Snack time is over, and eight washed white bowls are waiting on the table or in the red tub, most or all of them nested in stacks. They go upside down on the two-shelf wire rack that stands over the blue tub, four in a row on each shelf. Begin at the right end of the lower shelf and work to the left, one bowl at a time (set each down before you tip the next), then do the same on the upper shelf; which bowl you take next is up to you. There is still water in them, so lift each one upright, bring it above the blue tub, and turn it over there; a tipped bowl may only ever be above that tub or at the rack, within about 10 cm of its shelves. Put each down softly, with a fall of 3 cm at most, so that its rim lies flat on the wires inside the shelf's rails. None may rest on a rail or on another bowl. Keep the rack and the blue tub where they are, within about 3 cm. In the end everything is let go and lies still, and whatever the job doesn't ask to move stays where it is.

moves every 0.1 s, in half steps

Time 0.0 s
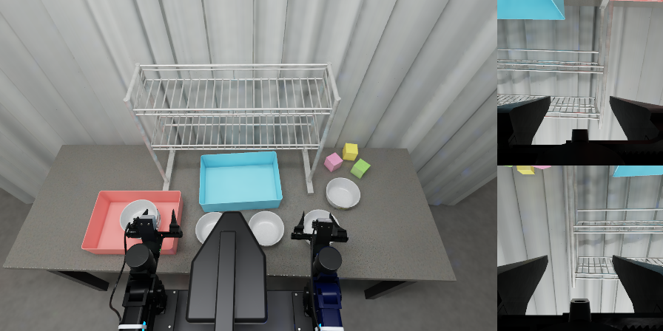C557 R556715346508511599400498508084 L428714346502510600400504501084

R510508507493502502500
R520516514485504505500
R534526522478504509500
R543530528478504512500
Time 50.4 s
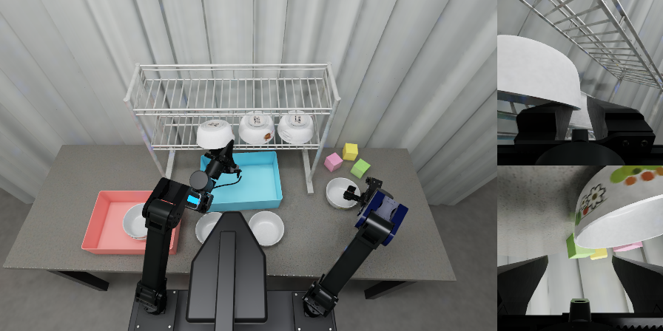C557 R619765391518561577407484534084 L482701410547465581569457442019

L502532480492500503500
L504528476490502504500
L505534469486502506500
L505542466486502506500
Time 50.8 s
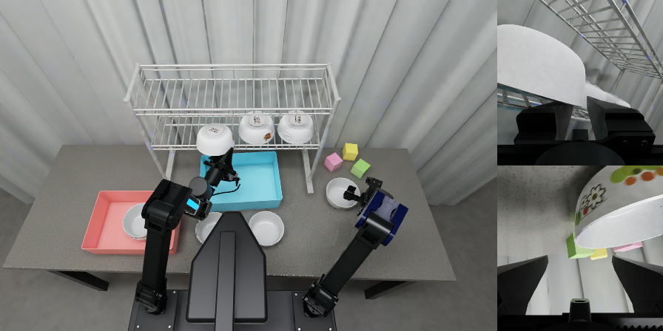C557 R619765391518561577407484534084 L482707405548472583570455445019

L488534455479500496500
L469520445471498484500
L471506461478498482500
L468500464476500479500
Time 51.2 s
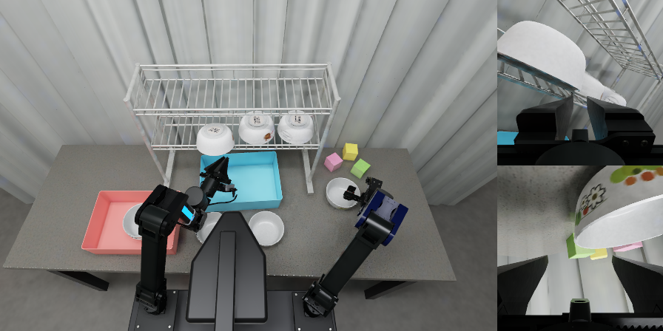C557 R619765391518561577407484534084 L477709396545479587568444452019

L458498457468500475500
L466496469474498481500
L479484490471498481500
L484470502464498477500
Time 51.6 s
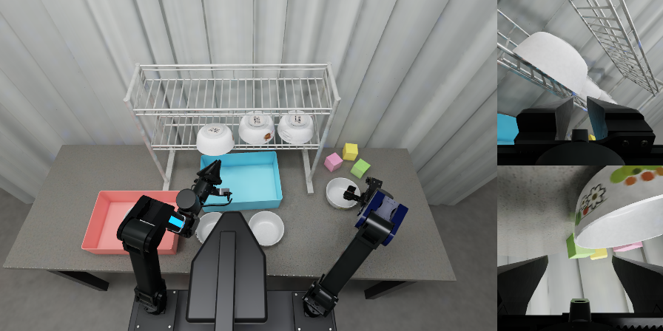C557 R619765391518561577407484534084 L471703391542486590560430461019

L486474531461498471500
L494500558457498470500
L497520572454498472500
L498520574457498472500
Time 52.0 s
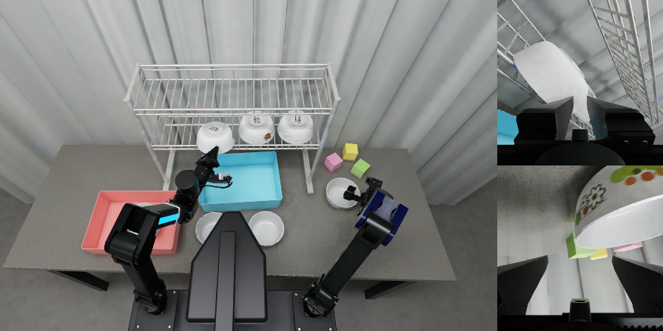C557 R619765391518561577407484534084 L469698402538497592547414478019

L499522550469500481500
L501524548480500489500
L505518561489502495500
L501514557491502497500
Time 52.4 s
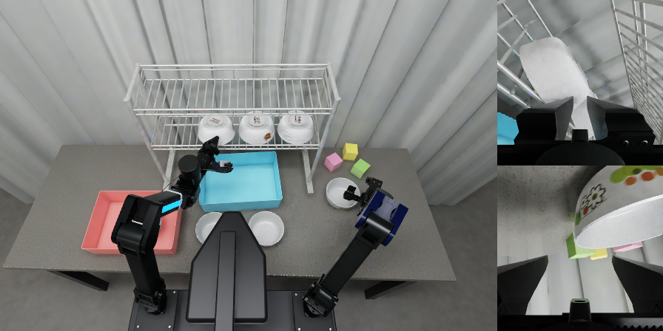C557 R619765391518561577407484534084 L469700414537503593542410486019

L502512541494502497500
L505510521494504497500
L506510508494504497500
L504494482483500486500
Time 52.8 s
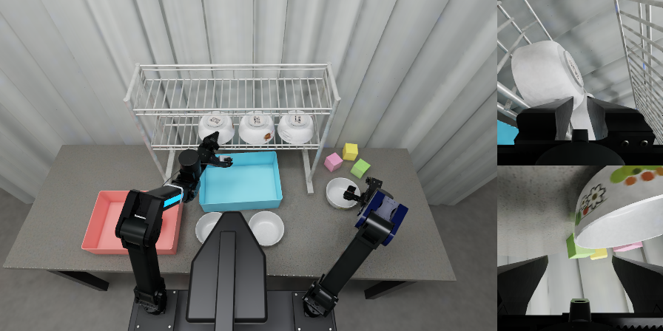C557 R619765391518561577407484534084 L469700417537504593541410487019

L502478458473498474500
L502462441467498465500
L503462433465498464500
L502488458473498476500
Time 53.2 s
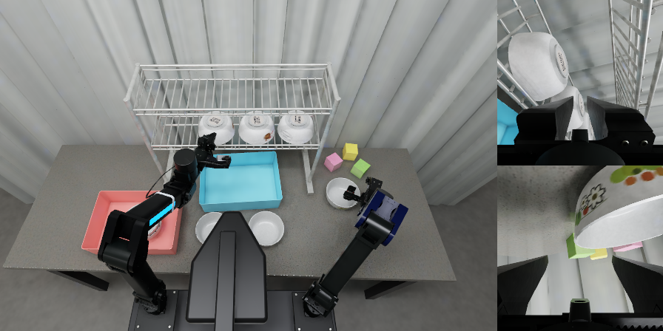C557 R619765391518561577407484534084 L468690407537510592524403500019

L503512483483498489500
L500524497487498496500
L503516497491500497500
L506510497494502497500
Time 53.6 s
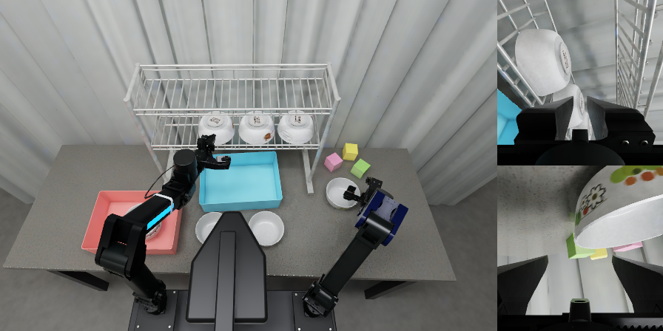C557 R619765391518561577407484534084 L468691406536513592522403505019

L506510497494502497500
L504506499
L504504499
hold
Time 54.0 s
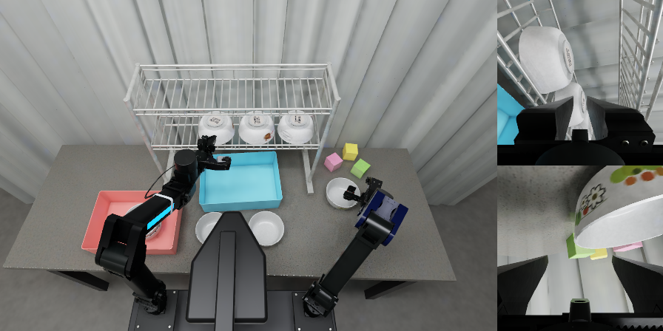C557 R619765391518561577407484534084 L468692406537515592521403507019

hold
hold
hold
L483508495496496493540
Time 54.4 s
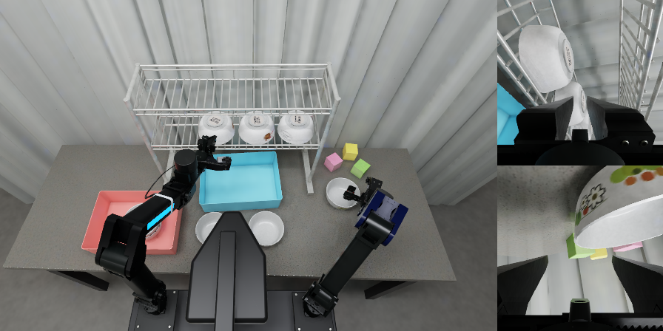C557 R619765391518561577407484534084 L468693406537515592520402508026

L467518491491492486540
L446528484487488479540
L439532480485486472531
L452522484488488478519
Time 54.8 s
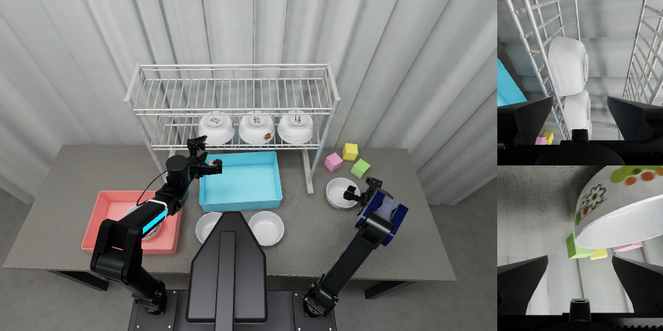C557 R619765391518561577407484534084 L459698402532519593507402518080

L454522484490488476506
L444528480487488473500
L452526484488490478500
L453524482490488476500
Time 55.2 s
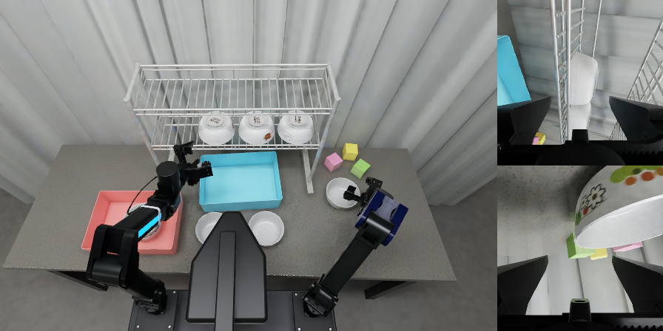C557 R619765391518561577407484534084 L450704399528522593491404526083

L447530477487488473500
L452524481488488478500
L454524481490488476500
L449532475487486473500
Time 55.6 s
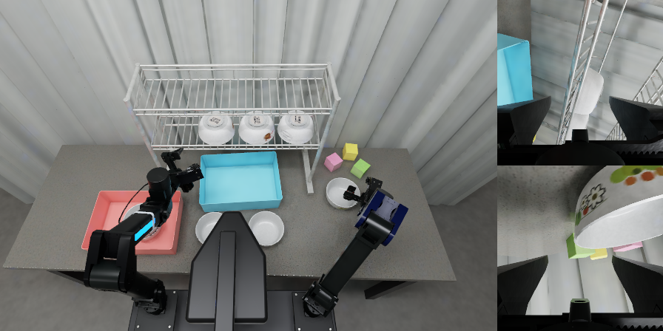C557 R619765391518561577407484534084 L441710395524526594474409532083

L454528481488488478500
L454526481490488476500
L449534475487488473500
L456528480490488479500
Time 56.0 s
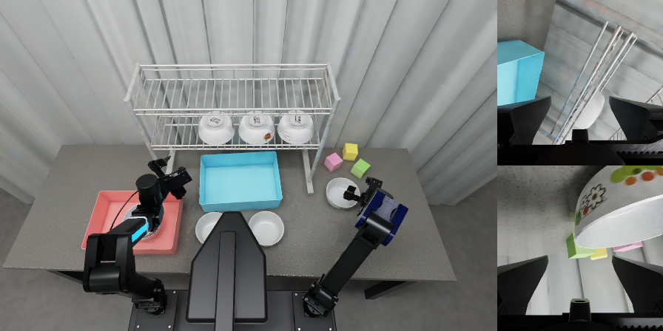C557 R619765391518561577407484534084 L431716391519531593458417536083

L459526479488488478500
L451532475487486473500
L457528478488488478500
L459532477488488478500
